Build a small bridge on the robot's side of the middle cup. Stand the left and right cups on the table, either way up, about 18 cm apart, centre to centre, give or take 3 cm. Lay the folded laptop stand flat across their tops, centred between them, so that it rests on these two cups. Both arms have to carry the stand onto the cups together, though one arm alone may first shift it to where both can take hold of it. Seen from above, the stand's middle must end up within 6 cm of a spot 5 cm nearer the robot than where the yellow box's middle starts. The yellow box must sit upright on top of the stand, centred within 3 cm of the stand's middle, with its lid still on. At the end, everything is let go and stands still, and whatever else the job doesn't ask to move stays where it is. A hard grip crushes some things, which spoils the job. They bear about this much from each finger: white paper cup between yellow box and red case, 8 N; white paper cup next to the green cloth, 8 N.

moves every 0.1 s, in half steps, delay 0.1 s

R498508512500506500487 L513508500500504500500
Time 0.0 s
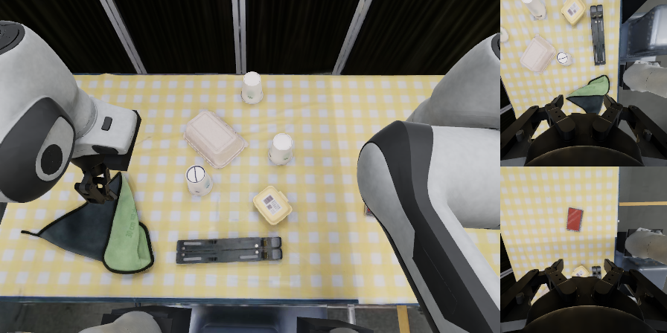C568 R557634295501600500493500400085e549550176 L432638300499600496491496400085e423550185

R496518524500510500487 L525516502500508500500
R491538552500520500490 L556536504501516498500
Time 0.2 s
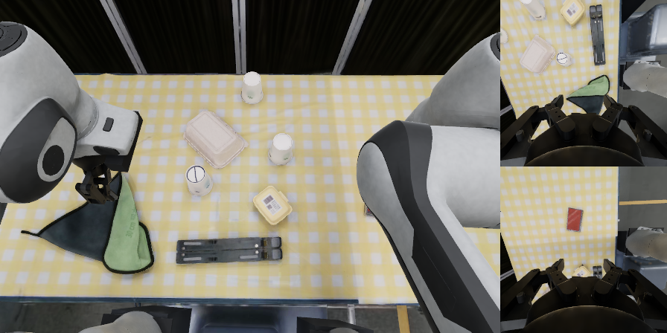C568 R557635296501600500490500401077e548549178 L433639300499600496489496401085e423550185

R486550571500530500500 L574550506503520499500
R482564591500536500500 L594564504503526499500
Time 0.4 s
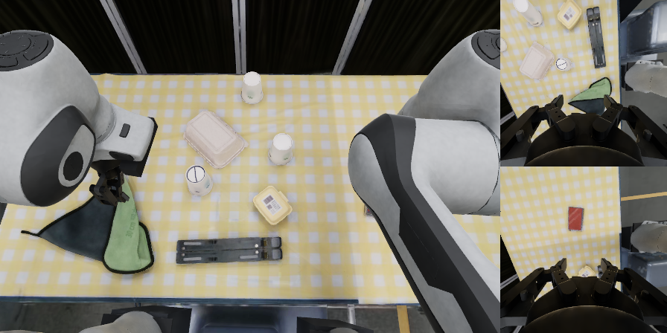C568 R555641303501600500477500403072e548546188 L442644300499600497480497402085e422548188

R481570599499538502500 L600568504503528499500
R482572604499540502500 L606568506503530497500
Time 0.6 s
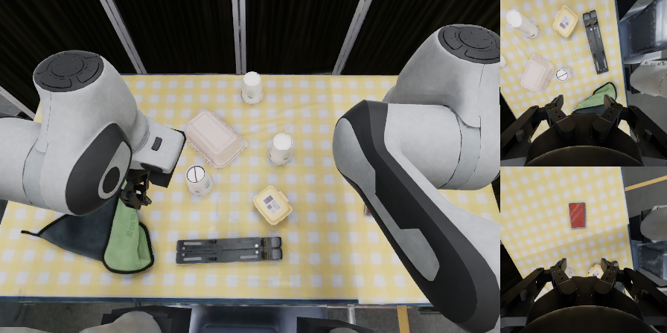C568 R553649313500600500463500407072e548543202 L452651300499600498469498405085e422546194

R482570604500542500500 L605568508503530497500
R481568601500540500500 L603568507501530498500
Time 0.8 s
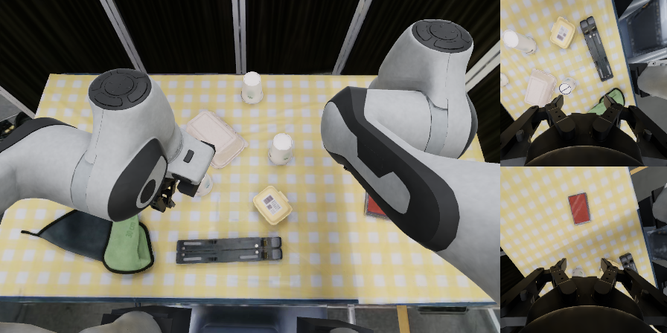C568 R551657324499600500448500414072e549543216 L464659301500600500458499409085e424544202

R481568599498540499500 L603568507500530500500
R485570600498540499500 L604568510501528498500
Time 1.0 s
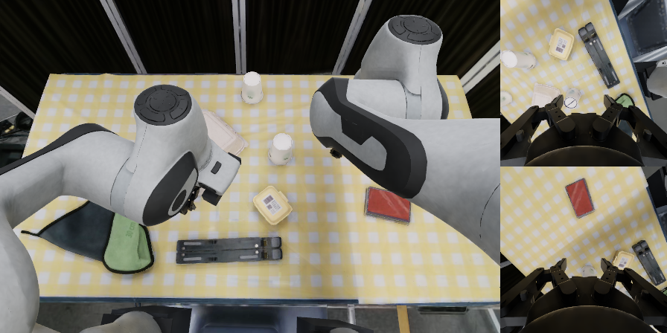C568 R549662332499600500439500421072e550544227 L472664301500600500450499413085e426543209

R484570604501540498500 L603568507501528498500
R482566595501538498500 L601570509500530500500
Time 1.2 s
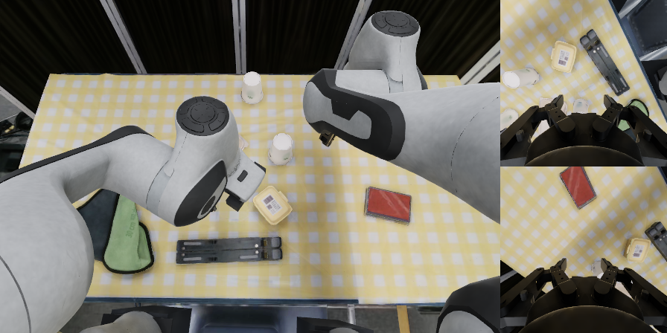C568 R548670342499600500427499431072e551547240 L483672302500600500441500419085e431542219

R485560588499534497500 L602568509500530500500
R491542564498526499500 L594562509500526500500
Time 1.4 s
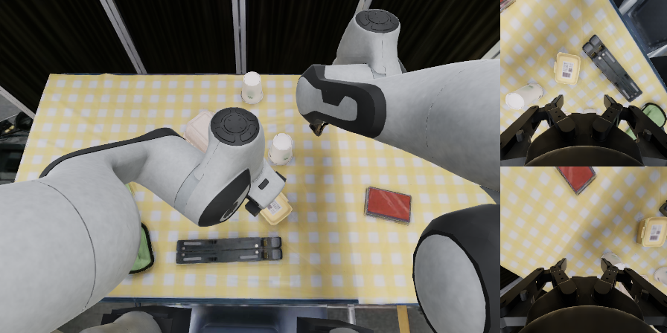C568 R545678354500600500417500445072e552554253 L496681302500600500430500429085e438544232

R495530547500516500500 L582554507500522500500
R498510518500508500500 L555536506502516501500
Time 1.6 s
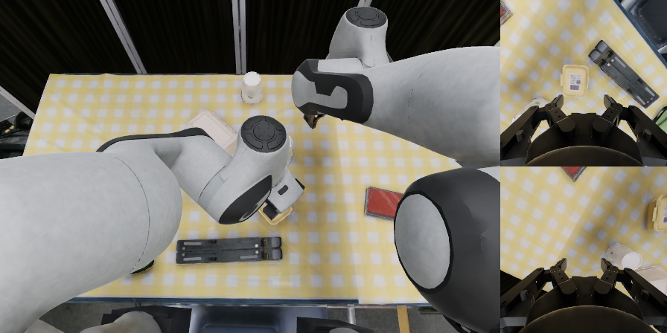C568 R545682359500600500413499450072e552557258 L505687303500600500424500435085e443547241

R497502508 L537524504500510500500
L512508502
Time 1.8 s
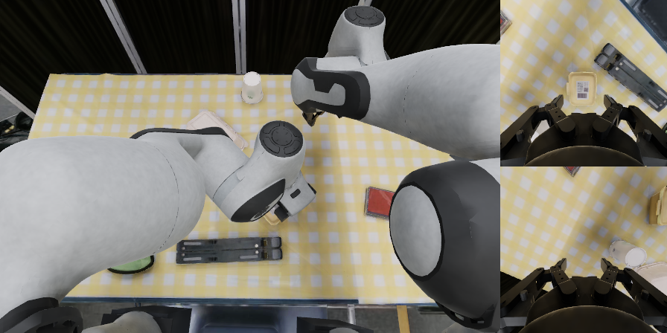C568 R545682360500600500413500451072e552558259 L509689303500600500421500438085e445548245

L506502502
hold
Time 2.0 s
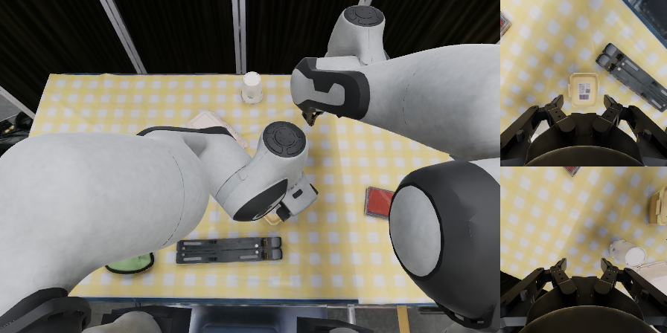C568 R545682360500600500413500451072e552558259 L509690303500600500421500438085e445549246

hold
L501510498
L501518498500498500500
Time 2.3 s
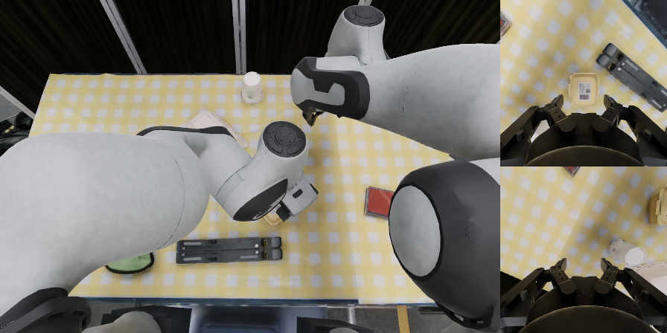C568 R545682360500600500413500451072e552558259 L509690303500600500421500439085e445549246

L501536498500496500500
L501546498502496501500
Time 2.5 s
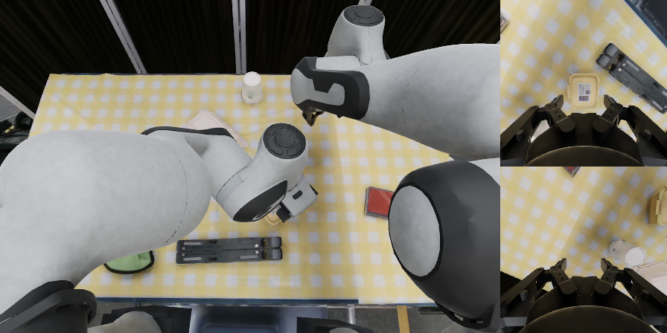C568 R545682360500600500413500451072e551558259 L509692303500600499422500438085e446550247

L501548498
L502542501
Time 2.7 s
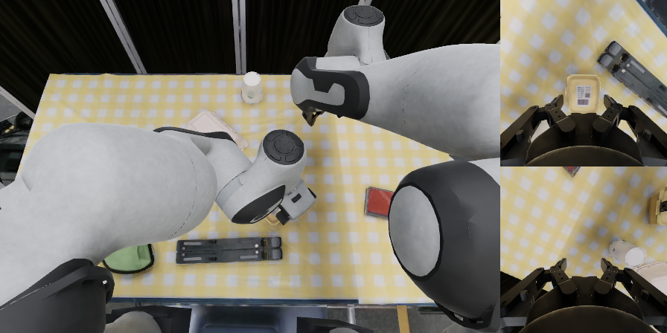C568 R545682360500600500413500451072e551558259 L509697302500600500422500437085e448552251

L499524502
L501514503
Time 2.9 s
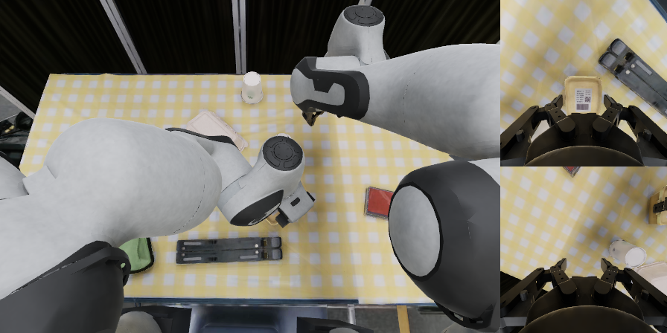C568 R545682360500600500413500451072e551558259 L509702302500600500423500437085e449553253

hold
hold
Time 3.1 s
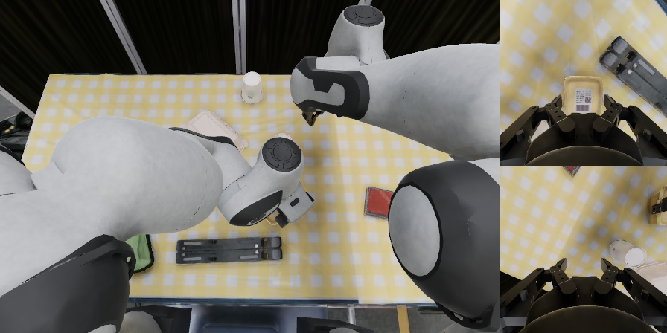C568 R545682360500600500413500451072e551558259 L509702302500600500423500437085e450554254

hold
hold
